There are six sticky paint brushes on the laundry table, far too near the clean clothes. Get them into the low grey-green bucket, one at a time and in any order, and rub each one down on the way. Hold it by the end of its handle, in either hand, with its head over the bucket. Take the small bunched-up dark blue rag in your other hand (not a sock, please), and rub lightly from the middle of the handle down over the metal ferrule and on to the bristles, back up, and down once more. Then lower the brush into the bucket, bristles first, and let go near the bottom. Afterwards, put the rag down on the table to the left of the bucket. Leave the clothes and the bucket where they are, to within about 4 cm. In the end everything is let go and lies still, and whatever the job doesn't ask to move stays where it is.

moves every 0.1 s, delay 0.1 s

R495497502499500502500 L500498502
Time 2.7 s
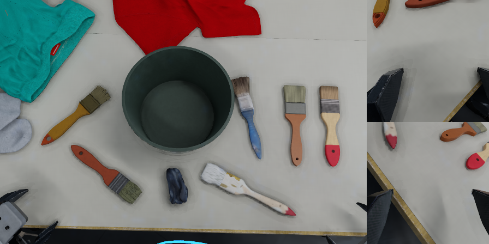C573 R578707266447546571563465570080e574669198 L436712270552559562572509431080e434672201

R490494504498499505500 L500495505
R478488509496499509500 L500490511499501499500
R470484512494499513500 L500485516
R471486511494499512500 L500487514
R469489512494500512500 L500488514499500499500
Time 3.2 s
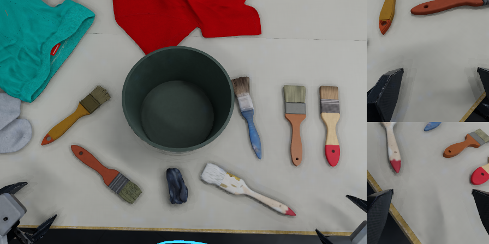C573 R571703270441544568565475572080e575667198 L436709273552560561571508430080e432671204

R466492513494501511500 L500487517498500499500
R464492514494501512500 L500486519
R462495515494501511481 L500488518499500498462
R461497515495502510481 L499489518499500498462
R461500513495502509491 L499491518498501498477
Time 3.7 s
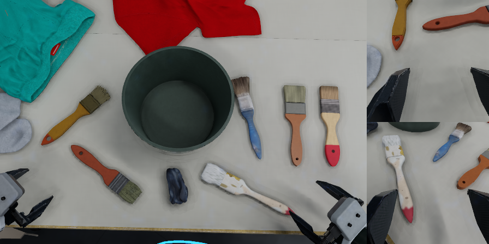C573 R557700277436538567570491571067e576667201 L436704280553561559571506430057e429670210

R460502512495502508500 L499494517497500498495
R458503511495503508500 L499495517497500498500
R459504509496503507500 L499495517
R459505507497504505500 L499496518
R457505506498505504500 L500497518498500499500
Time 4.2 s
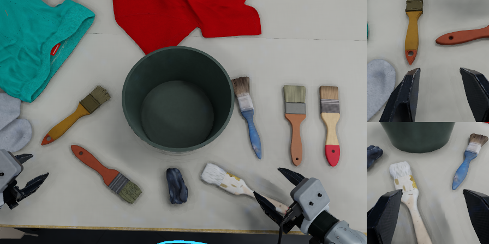C573 R540701283436534569574503567062e575673206 L436702288554561557570504429043e426669218

R457505504498504503500 L499497517
R457504501499505501500 L499499517497500500500
R457503499500505500500 L499499518
R457502497500505500500 L499500517
R457500494501505499500 L498502516498499500500
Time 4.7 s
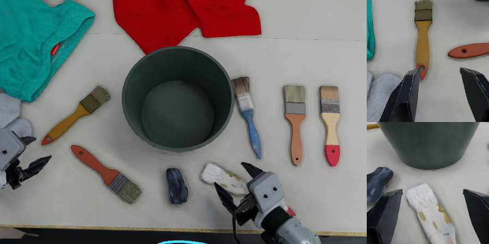C573 R523702287442533575580507559062e569682211 L437701296555562556570501429043e425669226

R460498491502505498500 L497502515498500501500
R464496490503505497500 L497501514
R470495492503504498500 L497501511498500501500
R475494492503502498500 L498500510
R479494492503501499500e491505506 L498499508
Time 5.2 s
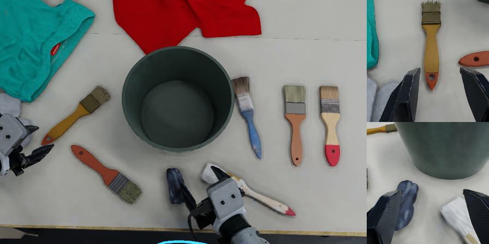C573 R509702285451533581586504551062e559689213 L437702302556563554570498429043e426669233

R482493493503501499500 L498498507
R483492493 L499497506
R485493494502500500500 L499497507
R486493494 L499497507
R487492495503500500500 L500497507
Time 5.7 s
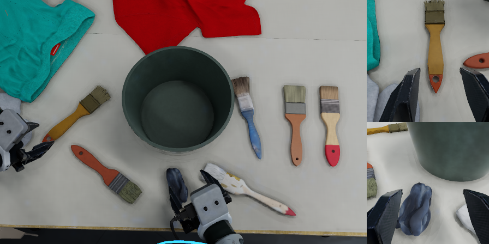C573 R504702283455534583588500548062e556691215 L436703303555564553571498429043e426669235

R487492495503500501500 L500496506501500501500
R489492496503499501500 L500496505
R491494497 L500496504
R493494498 L499495504
R494495498 L500495504
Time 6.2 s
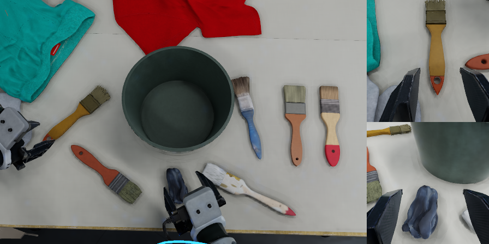C573 R502701283457533584589498546062e554691215 L437704304555565553571497429043e426670236

R494494498 L500495504
R494494498 L499496503
R495494498 L499497502
R497496499 L499498502
R498498499 L499498501
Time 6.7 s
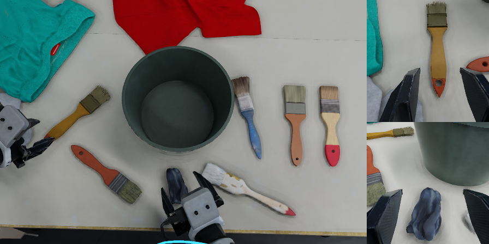C573 R501700282456531584588498547062e554692215 L437703305555564553570498429043e426669236

hold
hold
hold
hold
R499508501 L500508499500500500495
R499516501 L501516498500500500495
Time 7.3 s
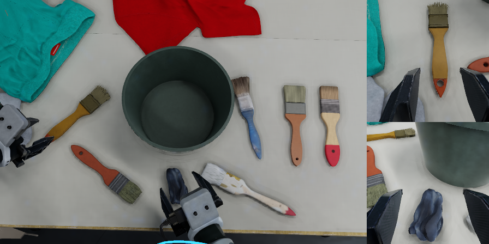C573 R501700282455531584588499547062e554692215 L436703305555564554571499429042e427670237

R499523501 L501523497
R498524500 L501525496
R499521500 L500522497
R499517500 L500519497
R500512499 L500514498
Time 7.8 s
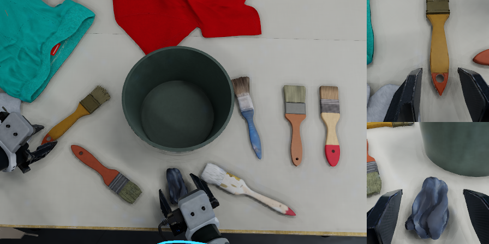C573 R500708283456531584588499547062e554691214 L436711304555564554571499429039e428673236

R501509499 L501509500
R501505499499500500460 L502505501500501500461
R501503499499500499460 L503503500499501500461
R501502499499500499460 L503502499499501500476
R501502499499500500463 L503502500499501500482
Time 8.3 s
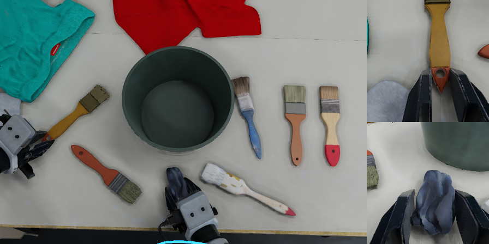C573 R500711283456531584588498547037e555691213 L436713304555564554571499429018e429673237

R500502499500500500464 L503502500500501500482
R500502499500500500464 L502502499500501500482
R499499498501499501490 L500497500
R498495496501498502490 L499492501
R493485494504495506490 L498480503501500500490
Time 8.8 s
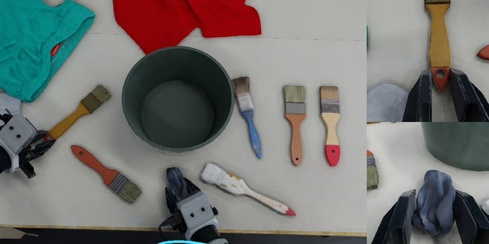C573 R500711283455531584588499547036e555691213 L436713304555565553570499429018e429673237

R490476492506493510490 L498467507503500501490
R486466493509492514490 L501455510505501501490
R484461493510491517490 L503452510505502501490
R483457497510490518490 L507449510505503501490
R484454501510489518490 L510448510506503502490
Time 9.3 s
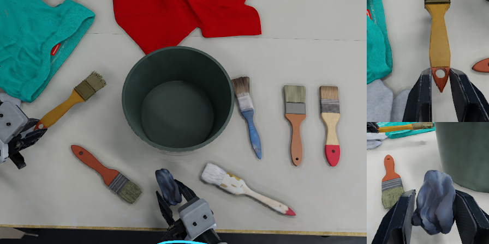C573 R494700280442514581582507557036e557690213 L436699307553565554569504428018e426667238

R484450510509490518490 L518448508505505504490
R485447517508491518490 L525448507505506505490
R488447526505493515490 L534453504505509507490
R491451532502495511490 L540462500503510508490
R496459533499499507490 L541472497502510509490
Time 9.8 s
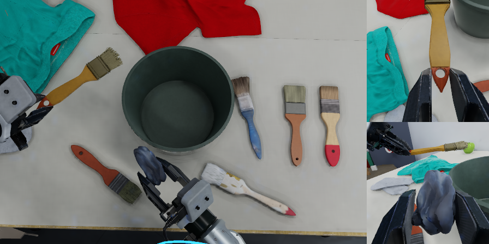C573 R487678287431489571570516570035e554692224 L446676310553565554560516422018e424659242

R500467531496501503490 L538479495501510508490
R503473528495503501490 L534484494500509508490
R505473526494504499490 L534485494499509508490
R507474524493506497490 L535486492499509509490
R508477521494506496490 L531490492498509508490
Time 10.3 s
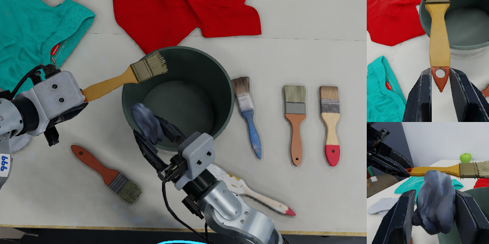C573 R486663300433490574571521567035e546690241 L463665308552570549544527414018e426652250

R509479518493507495490 L529491492497509508490
R510481516492508495490 L527491493497508507490
R507487511493505496490 L518494496498505506490
R506493507495504496490 L511497497498503504490
R506494506496504497490 L509495499499503503490
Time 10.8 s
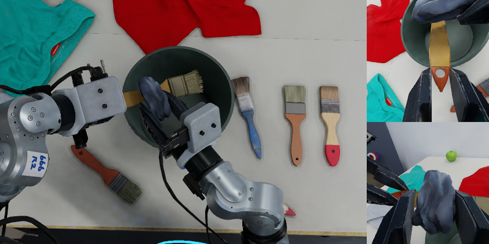C573 R490655306441501581579522558035e538684254 L475661304551577539529528408018e431645258

R498497503498502499490 L507494501
R493504501 L502497502
R490506500e503502498 L500498503
R492502500e503500500 L500497503
R493501501 L500497503
